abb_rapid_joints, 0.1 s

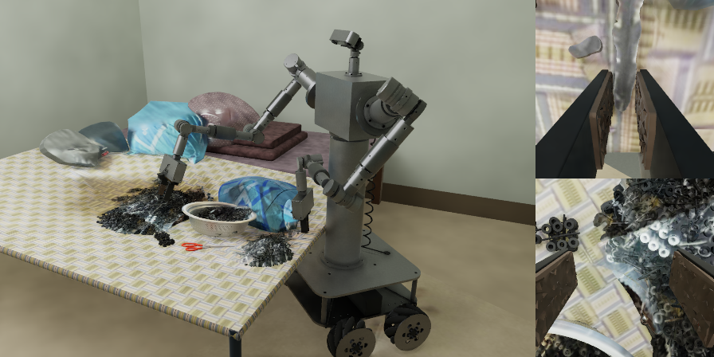R joints 137 -97 -72 -62 9 81 -6, 671 -284 151, 39 9 -92, 22 -98 0, 61. L joints 45 116 -13 -79 -41 86 -60, 128 -23 18, -9 3 -100, -68 -73 4, 13. Camera 890 1615 902, -32 -88 -34, -94 34 0
T_ROB_R: MoveAbsJ [136.7,-97.0,-72.2,-61.6,9.4,80.5,-6.2], vmax, fine, tool0;
T_ROB_R: g_MoveTo 60.7;
T_ROB_L: MoveAbsJ [45.4,115.7,-12.8,-79.5,-40.7,86.4,-59.9], vmax, fine, tool0;
T_ROB_L: g_MoveTo 13.2;

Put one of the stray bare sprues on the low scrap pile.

T_ROB_R: MoveAbsJ [136.5,-97.3,-72.4,-61.9,9.4,80.4,-6.4], vmax, fine, tool0;
T_ROB_R: g_MoveTo 60.3;
T_ROB_L: g_MoveTo 4.5;
